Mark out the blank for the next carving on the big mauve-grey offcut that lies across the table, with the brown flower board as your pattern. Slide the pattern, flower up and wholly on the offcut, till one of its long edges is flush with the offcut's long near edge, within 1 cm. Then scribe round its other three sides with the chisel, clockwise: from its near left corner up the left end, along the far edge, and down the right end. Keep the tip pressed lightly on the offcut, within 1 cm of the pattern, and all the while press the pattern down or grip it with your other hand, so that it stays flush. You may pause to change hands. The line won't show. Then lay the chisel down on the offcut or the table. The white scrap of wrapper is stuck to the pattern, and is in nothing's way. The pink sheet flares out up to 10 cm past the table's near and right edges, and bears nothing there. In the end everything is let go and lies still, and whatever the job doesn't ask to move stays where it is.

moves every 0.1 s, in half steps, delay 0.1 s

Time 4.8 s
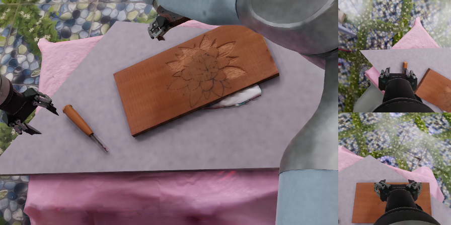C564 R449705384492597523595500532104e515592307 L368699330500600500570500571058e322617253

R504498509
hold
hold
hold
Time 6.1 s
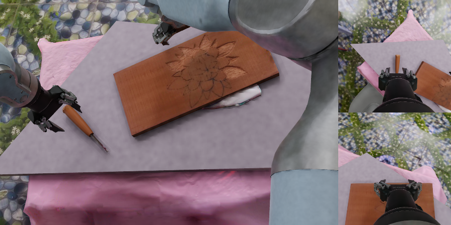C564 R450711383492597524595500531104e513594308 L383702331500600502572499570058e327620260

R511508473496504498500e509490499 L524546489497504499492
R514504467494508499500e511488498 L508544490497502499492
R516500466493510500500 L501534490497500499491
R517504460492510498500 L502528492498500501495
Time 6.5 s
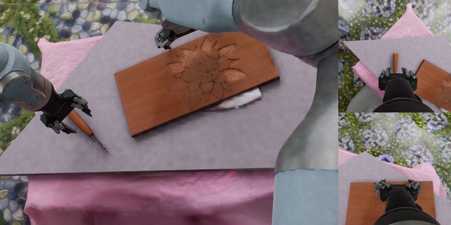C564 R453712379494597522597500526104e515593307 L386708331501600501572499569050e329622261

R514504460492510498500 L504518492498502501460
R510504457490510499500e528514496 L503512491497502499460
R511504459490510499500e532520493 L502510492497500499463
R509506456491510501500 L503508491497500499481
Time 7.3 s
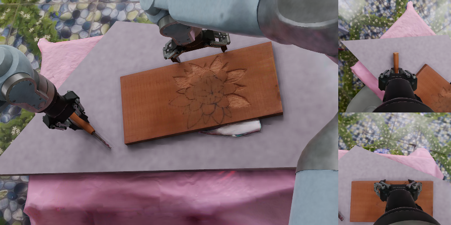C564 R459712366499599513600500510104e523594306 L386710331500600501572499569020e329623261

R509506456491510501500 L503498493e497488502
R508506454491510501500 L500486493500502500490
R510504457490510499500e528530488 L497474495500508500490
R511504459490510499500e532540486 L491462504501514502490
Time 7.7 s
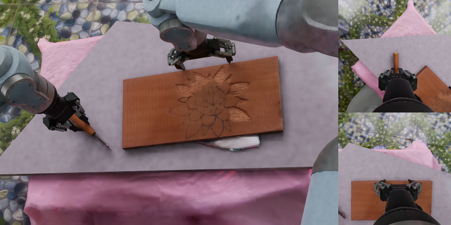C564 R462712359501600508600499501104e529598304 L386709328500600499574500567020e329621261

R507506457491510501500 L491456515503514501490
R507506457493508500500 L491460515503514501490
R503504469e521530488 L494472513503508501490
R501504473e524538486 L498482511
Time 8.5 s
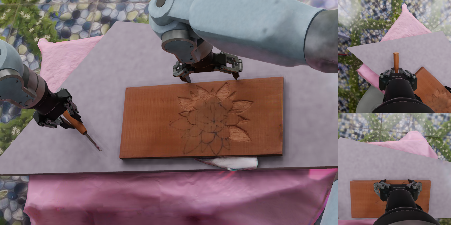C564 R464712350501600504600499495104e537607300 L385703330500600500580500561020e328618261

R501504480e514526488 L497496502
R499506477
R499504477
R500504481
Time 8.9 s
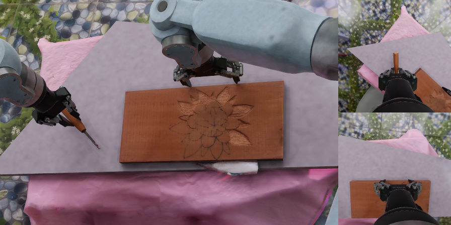C564 R465712347501600504600499495104e538609299 L384702331500600500580500561020e328617262

R500504488
R502504492
R502504492
R500504493
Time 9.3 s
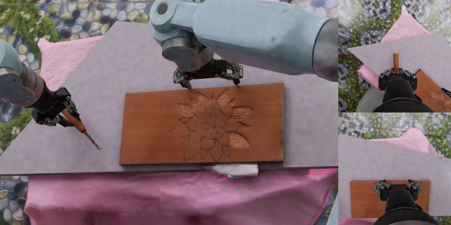C564 R465712346501600504600499495104e539609299 L384702331500600500580500561020e328616262

R500504493
R500504493
R501502494
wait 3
R501500497 L500500500500528500490
R499500496 L500500500500556500490
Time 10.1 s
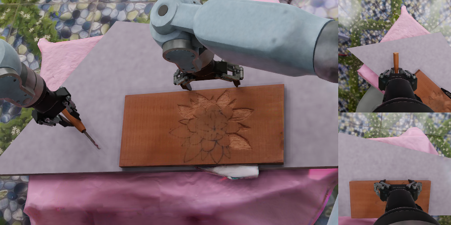C564 R465712346501600503600499496104e539610299 L385702330500600500584500554020e327615262

R499500496 L498500501502580499490
R499500496 L498500501502594499490
L493498500501598502490
L477494498500572507490e617168600
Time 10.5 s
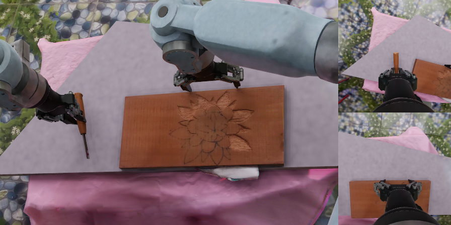C564 R465712345501600503600499496104e539610298 L392704332505600502600495507020e331602267

Re502512496 L437490489499594513490e662176590
Re502512496 L398482491499614517490e683212566
L390474486499632517490e651284540
L393470480496644519490e620344519
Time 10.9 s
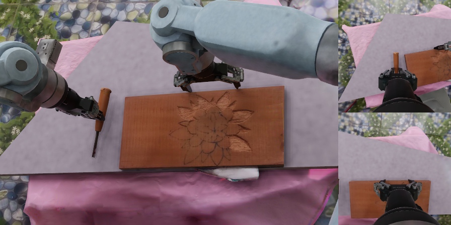C564 R465713345501600503600499496104e540611298 L396706334507600506591496459020e346572279

L407472472493652519490e599388512
L427480466490638518490e580422509
L445488467491622515490e563448509
L461500478493582512490e543476510
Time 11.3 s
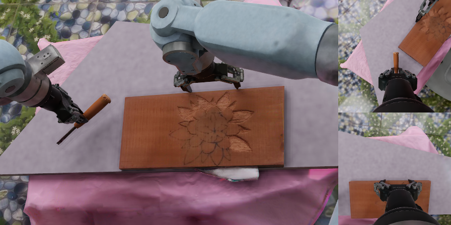C564 R465713345501600503600499496104e540611298 L387703331503600502532501405020e358557282

L482512495497536507490
L497522502501524502490
L500528500500524500490
L497530492498518501490
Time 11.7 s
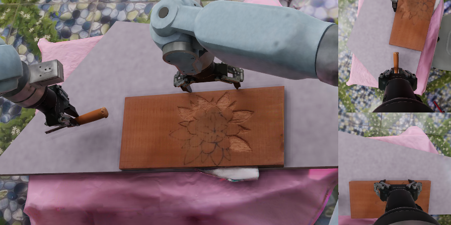C564 R465713345501600503600499496104e540611298 L385705331501600502509502400020e363555283

L498518497498510501490
L498516497498506501490
L498518497498508501490
L499522496498510501490e493520507
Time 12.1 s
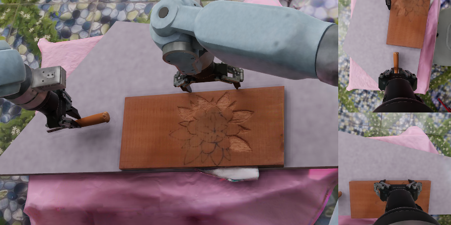C564 R465713345501600503600499496104e540611298 L385707331501600501503501400020e364557285

L499518496498506501490e492518506
L502516496
L503516498
L501514497
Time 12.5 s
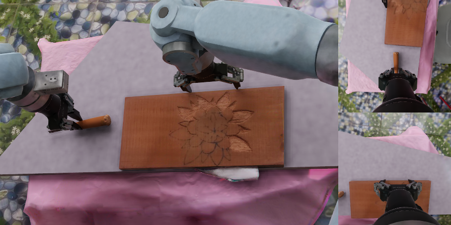C564 R465713345501600503600499496104e540611298 L384709331501600501500501400020e363558285

L502510499
L502508499
L501508497
L501508497
L501508497
L501508497
L501508497
L501508497
L501508497
L501508497
L501508497
L501508497
R499490503 L501506497500500500522
R500482507 L501506497500500500522
R499472510501500502491 L501490497500500500521
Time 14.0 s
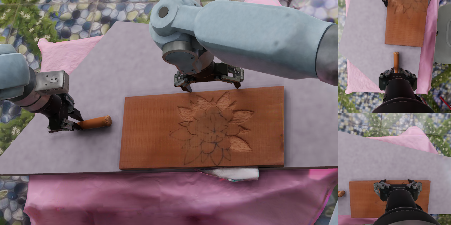C564 R465711345501600503600499496104e540610298 L384710331501600501501501400035e363558285

R499466513501498502491 L501472497500500500509
R484470513503490505488 L504452499500500500506
R470476513507482507493 L503444505
R461482509510472508490 L527454494508494490496e462474465
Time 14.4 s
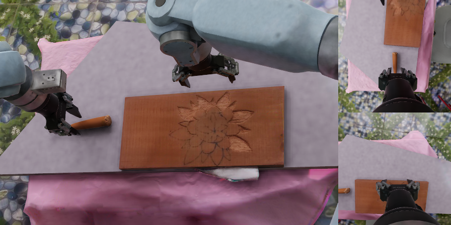C564 R462706347498600505600502503091e540609298 L385704330501600500500500400045e361556282

R456482510511468509493 L547466481511486481494e441484458
R457484507509470511490 L562478464511484476486
R459486508509472511493 L570482464511484476489
R473490506507480507500 L556488468507488481493
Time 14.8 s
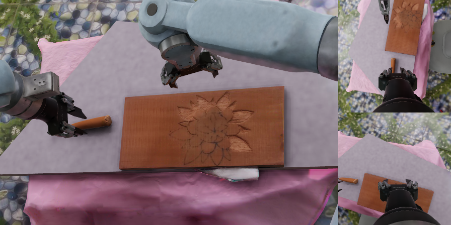C564 R453703348489599511596508526080e540608298 L395700325515598509513507401033e351554275

R472492504506482508494 L554488469508488480488e447516468
R464492504507476507494e494466509 L561486472512484478490e437526463
R471492503506480506500e491450511 L556490468508488480493
R474488508508478504493 L560494463507488481488
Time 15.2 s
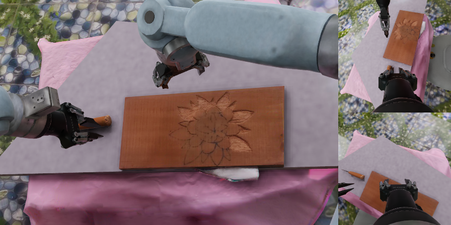C564 R447702349482598513591512540074e540604299 L405698320526595518523512403022e342558269

R471488510510476508494 L565494460509484477490
R476490507506480506500 L557496460506490480493
R474492505506480506494e482452509 L557498460506490480492e462542482
R469488511509476506495 L565494467509484477493e459554481
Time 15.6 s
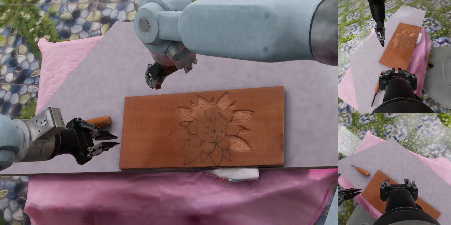C564 R441700349474596514583514555067e537596301 L416696316537589528534515407010e335564266

R477490513508480504500 L557498460506488480500
R474492508509482506493 L561500469507488481496
R466492506510478508494e480470506 L570502483510486479500
R468494502506480508500e474462508 L568506476506488480500
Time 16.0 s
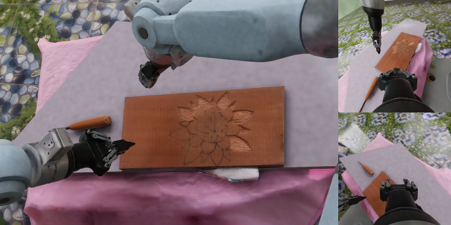C564 R434698350467593515572515568059e534591302 L428696312546580539547516413000e331574266

R463496498508480504500 L566510480504488481500e501566523
R455500496509480506500 L573510488507488478500e507578529
R447500485507478507500 L572510486506488480500
R446504483506480506500e457476511 L571512484506488480500
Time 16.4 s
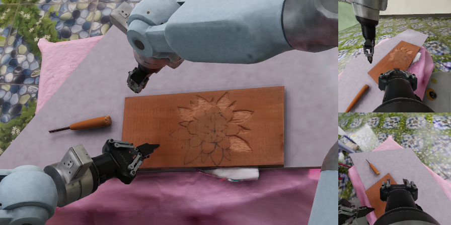C564 R425698348460591514560514579058e529587304 L441698310552571548557514419000e333587271

R440504482507478507500e448470513 L576508488507488478500
R447502485509478506500 L571512487507488481500
R452504489509480506500 L569512493507486481500e534598523
R443504483507478507500 L574512492508486480500e538608518
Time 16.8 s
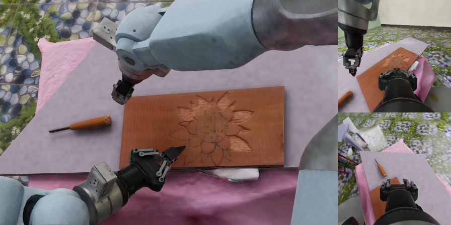C564 R414698344454588512546512588058e521585306 L455699309556560558566510426000e340603279

R444506480506478506500e459500508 L568512491507486481500
R443506483507478507500e459502508 L570514490506488480500
R439504483510476508500 L573514495509486477500
R448502486507482507500 L560516494508488483500e548592497
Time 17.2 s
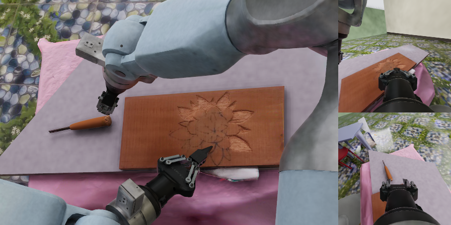C564 R401699339447585508530510595058e514587307 L469700309557547567574505433000e349621281

R445506481507480507500 L540518495503492491500e531568489
R437506481508476509500 L524520501503494493500
R446506483506480506500e476536504 L519514500501496494500
R453506488506482506500e482542502 L509516499
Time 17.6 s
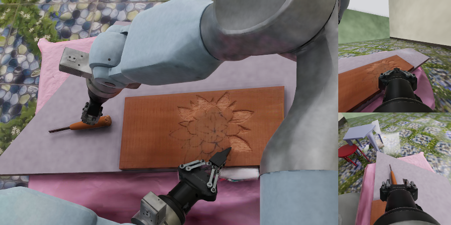C564 R390700334443582503514506599058e507590308 L475704308557542571577502437000e355632281

R448502486506482508500 L503510501
R451502487504484507500 L501510502
R463502491505488504500 L503508498
R473502496505490504500e494534499 L503504498
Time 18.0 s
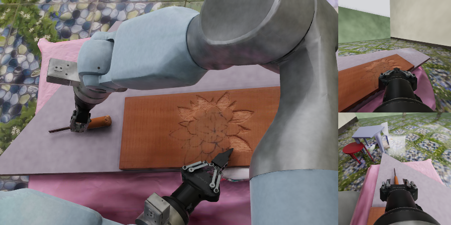C564 R381701331439579499502503600058e503596308 L475706308557542571578501437000e356634280

R477502494502492503500e502540499
R478500495501496504500
R484500501502496503500
R484500498501494502500
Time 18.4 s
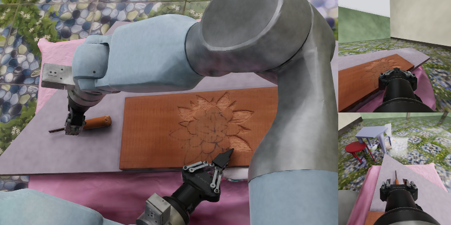C564 R377701329437578498497501600058e502600308 L475706308557542571578501437000e356634280

R486502497501494502500e496522498
R487502499e501528497
R486500497501498502500
R491498501
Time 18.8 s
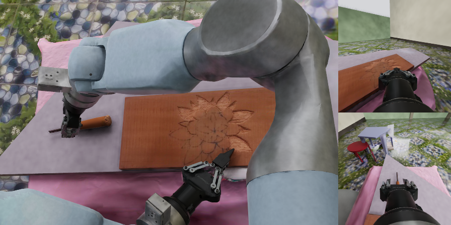C564 R375702328437577496494500600058e501603308 L476706308557542571578501437000e356634280

R494498502
R497500502e502510499
R498500504e502510499
hold
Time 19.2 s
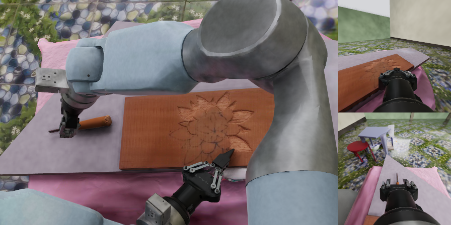C564 R374701328437577496493500600058e501604308 L476706308557542571578501437000e356634280

R502500506
hold
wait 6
R487512499500498500491 L500504500
R474526500500498500491 L500506500
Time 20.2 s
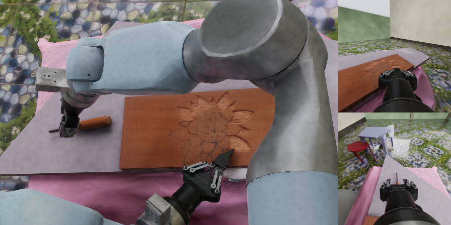C564 R374702329437577496493499600056e499606307 L476706308557542571578501437000e356634280

R465538497500498500482 L500508500
R463542498500498500486e467562486 L500508500
R471536500500498500487e485580481 L500508500
R476524497497502502494 L499510498
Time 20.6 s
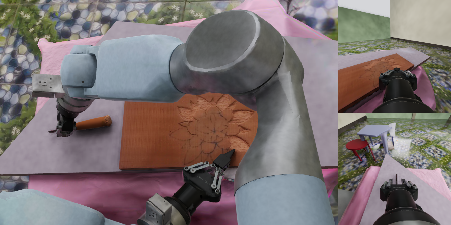C564 R367709329437578496491498600037e494615305 L476707308557541571578501437000e357635280

R482514498497502502495 L499508498
R485510495 L496508498
R489506495498502501467 L496508498
R496504493497500499468 L496508498
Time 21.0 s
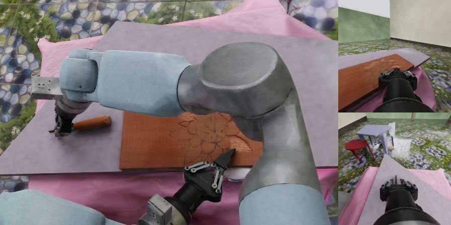C564 R364711329436577495492499600021e494627302 L476707308557541571578501437000e357635280

R499504496499500498479 L496508498
R497502495e498496501 L496508498
R498502497e499488506 L496508498
R499502496e499488506 L496508498
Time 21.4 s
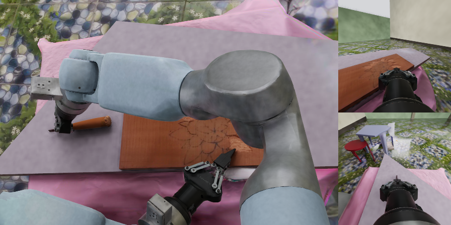C564 R365711329436577495492500600005e494629301 L476707308557541571578501437000e357635280

R499502496 L496508498
R501502497 L496508498
L496508498
L496508498
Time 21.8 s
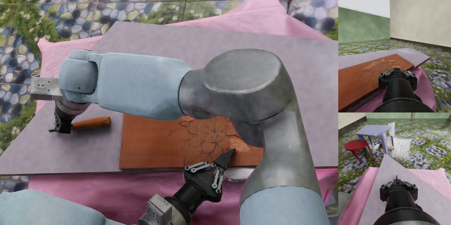C564 R365711329437577495492499600005e495629301 L476707308557541571578501437000e357635280

L496508498
L496508498
R504490495 L496508498
R508480494 L496508498
R521464488e535472513 L496508498
R532452486e552466516 L496508498
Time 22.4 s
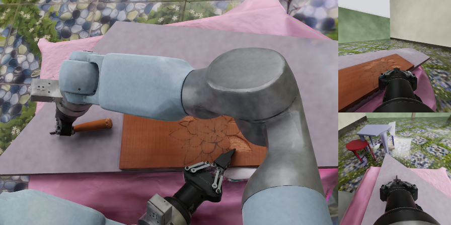C564 R367709327437577495492501600005e498627302 L476707308557541571578501437000e357635280

R543450479 L496508498
R543452471 L496508498
R523464480 L496508498
R516466485 L496508498
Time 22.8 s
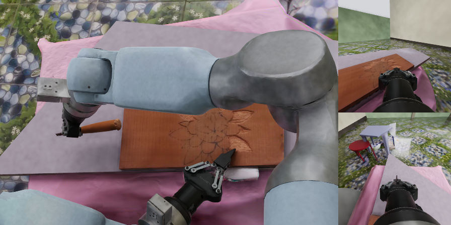C564 R376703322437578495492500600005e508622304 L476707308557541571578501437000e357635280

R522468486e530462509 L496508498
R525468491e531452511 L496508498
R520474494 L496508498
R514478493 L496508498
